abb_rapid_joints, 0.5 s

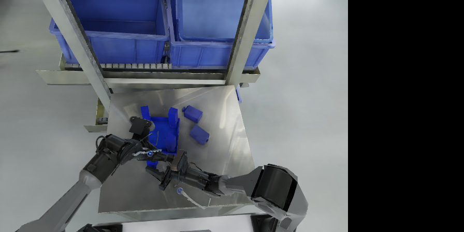R joints 58 109 -36 -8 -62 23, 233 104 92, 44 89 -13, -82 46 34, 49. L joints -33 78 -62 -5 55 -7, 258 106 151, 30 -29 -91, 43 89 -15, 30. Camera -7 32 849, 49 -1 -87, -6 -100 -2
T_ROB_R: MoveAbsJ [57.5,109.4,-36.0,-8.3,-61.8,22.8], vmax, fine, tool0;
T_ROB_R: g_MoveTo 49.3;
T_ROB_L: MoveAbsJ [-33.1,77.7,-62.1,-5.4,55.1,-6.7], vmax, fine, tool0;
T_ROB_L: g_MoveTo 30.4;

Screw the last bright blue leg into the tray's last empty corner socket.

T_ROB_R: MoveAbsJ [54.9,102.5,-27.1,-9.6,-61.7,20.9], vmax, fine, tool0;
T_ROB_R: g_MoveTo 50.5;
T_ROB_L: MoveAbsJ [-33.9,77.1,-63.2,-2.7,55.5,-11.0], vmax, fine, tool0;
T_ROB_L: g_MoveTo 0.0;
